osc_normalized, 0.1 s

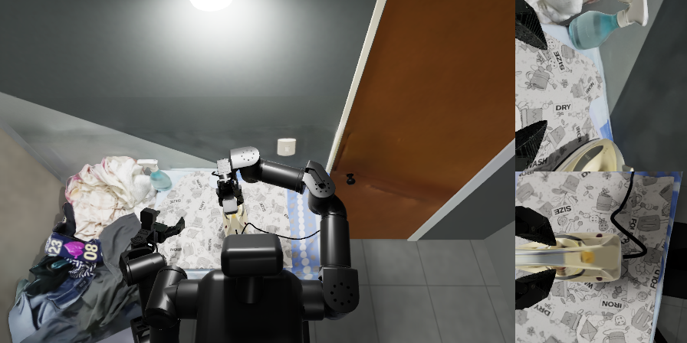R 407 93 159, -2 -2 -100, -17 99 -2, 36. L 383 338 130, 80 -21 -56, -26 -97 -1, 95. Camera -139 -36 1332, 51 2 -86, 1 -100 -2

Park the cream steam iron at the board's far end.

[-0.004, -0.001, -0.014, 0.000, 0.000, 0.000, 1.00, 0.000, 0.000, 0.000, 0.000, 0.000, 0.000, -1.00]
